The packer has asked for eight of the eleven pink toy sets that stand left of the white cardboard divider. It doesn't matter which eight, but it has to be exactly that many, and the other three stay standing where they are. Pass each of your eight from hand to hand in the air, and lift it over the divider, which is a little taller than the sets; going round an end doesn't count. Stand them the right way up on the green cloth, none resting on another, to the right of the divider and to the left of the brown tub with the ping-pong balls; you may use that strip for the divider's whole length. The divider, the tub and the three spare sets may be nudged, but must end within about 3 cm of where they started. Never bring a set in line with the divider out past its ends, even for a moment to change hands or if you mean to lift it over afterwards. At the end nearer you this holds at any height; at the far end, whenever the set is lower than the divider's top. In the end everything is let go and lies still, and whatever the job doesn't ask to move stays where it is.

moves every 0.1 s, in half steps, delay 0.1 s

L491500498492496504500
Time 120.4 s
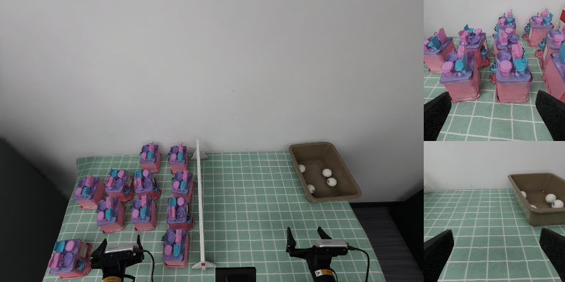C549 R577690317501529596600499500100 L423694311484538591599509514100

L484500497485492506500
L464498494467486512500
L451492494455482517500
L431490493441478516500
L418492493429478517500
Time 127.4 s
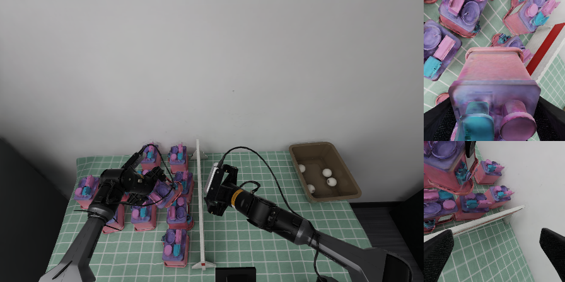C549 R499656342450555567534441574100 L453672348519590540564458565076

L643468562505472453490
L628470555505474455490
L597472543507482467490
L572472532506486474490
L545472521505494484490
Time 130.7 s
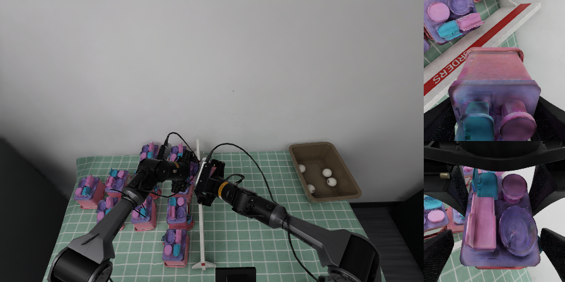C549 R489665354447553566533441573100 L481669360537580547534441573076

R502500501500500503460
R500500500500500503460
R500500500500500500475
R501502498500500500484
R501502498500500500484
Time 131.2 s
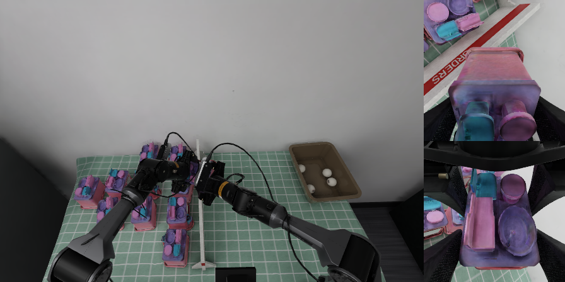C549 R489665355447552567534441573077 L481668361537580548534441573076

R501502498500500500484
hold
hold
hold
hold
L501500498500500500525
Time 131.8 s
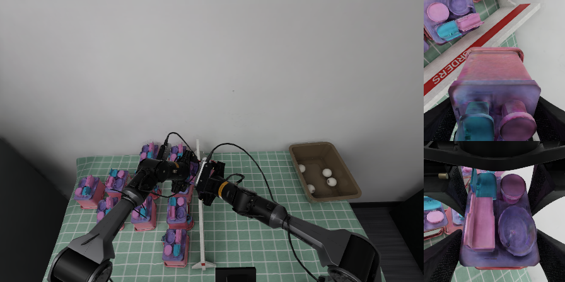C549 R489665355447552567534441573077 L481669361537580548534441573076

L501500498500500500525
L500500500500500500518
R499492502
R499492502
R499492502
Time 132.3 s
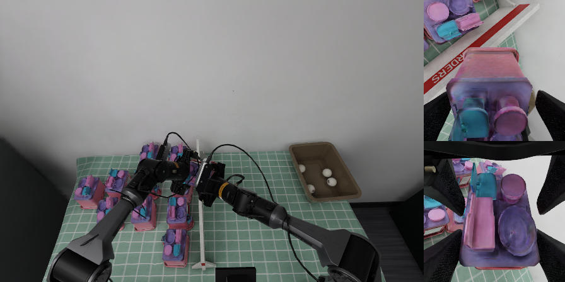C549 R490667354447553566534441574077 L481668360537579548533440573099

R499492502
R512494494 L496490492
R527494489 L491476482
R550498489499504502490 L481450464
R563500492496508505490 L472428449499500502500
R569508526487522513490 L459436436499504507500
R571514555479536519490 L452454430501506511500
R563538590469548526490 L435496411501512524500
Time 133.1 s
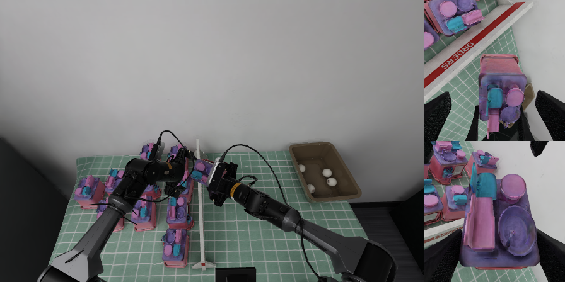C549 R501666356452554569541444572077 L478657352538579548534440572099

R555562609459556531490 L424530397503520534500
R534592620454558537490 L421576392499530546500
R519610619450556542490 L425602395497538552500
R501616609456548544490 L448622406493556559500
R489614602462542544490 L468632412491570565500
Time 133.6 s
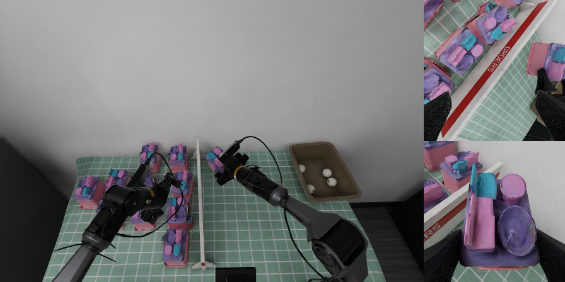C549 R511685381467566568578479558077 L463668329525588541564453561099

R477602579475530537490 L492628421491588568500
R468594562486520530490 L504622429494598567500
R475578534495508522490 L513598446497596557500
R483568517500500513490 L519582461501590550500
R491546508502496507490 L516558477501568537500
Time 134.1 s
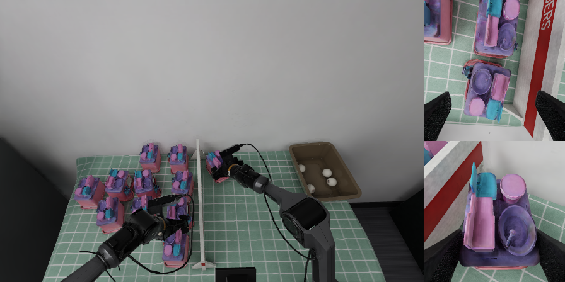C549 R507704391466569564588499548077 L464689315509596527598487514099

R496536505 L513542484501550527500
R499522502 L505526494500528516500
R499512502 L501516498501514508500
R498506499 L500510500501506506500
R498506499 L497510500501504506500
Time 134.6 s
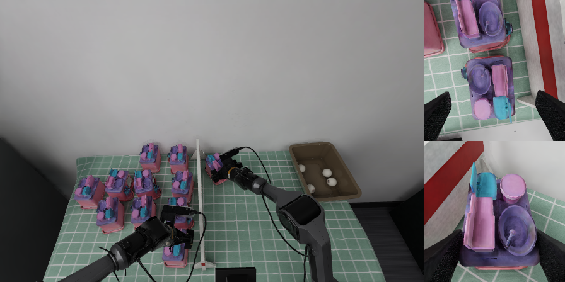C549 R507709392464568564587500549077 L466695312504597526599499487099

R498506499 L497510500
R498506499 L497510500
R500506500 L497508500
R500504500 L500504500
hold
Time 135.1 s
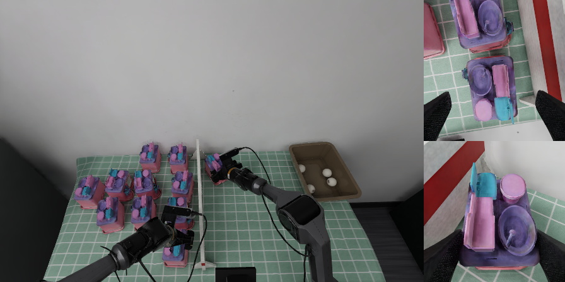C549 R507710392463568564587500550077 L466696312502597526599502486099

hold
hold
hold
R500500500500500500524 L499512502494494501500
R500500500500500500524 L499526502489490501500
